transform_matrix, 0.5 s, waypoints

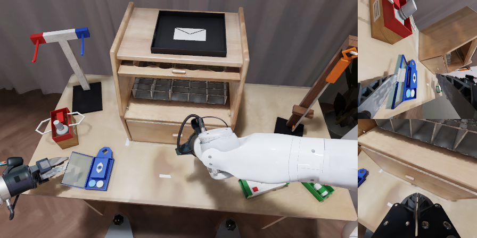R 449 -68 150, 54 23 -81, 39 -92 0, 0. L 365 368 97, 64 -67 -37, 0 -48 88, 87. Camera 83 -40 821, 56 3 -83, 5 -100 0
right matrix: 0.744 0.391 0.542 0.449 0.316 -0.920 0.231 -0.068 0.589 0.000 -0.808 0.150; gripper: 0.000
left matrix: 0.767 0.001 0.642 0.365 0.564 -0.480 -0.672 0.368 0.308 0.877 -0.369 0.097; gripper: 0.087

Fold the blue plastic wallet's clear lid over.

right matrix: 0.744 0.392 0.542 0.449 0.316 -0.920 0.231 -0.068 0.589 -0.001 -0.808 0.150
left matrix: 0.849 -0.016 0.529 0.367 0.368 -0.700 -0.612 0.322 0.380 0.714 -0.588 0.129
